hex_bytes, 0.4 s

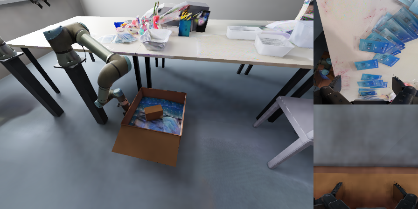R -288 1008 827, 24 97 -6, 26 0 97, 87. L -969 176 1376, 57 82 -8, 14 0 99, 88. Camera 450, -2 72 69, 100 2 0

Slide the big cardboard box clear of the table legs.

7A37FA7F08017EC80000280080080080080080000D
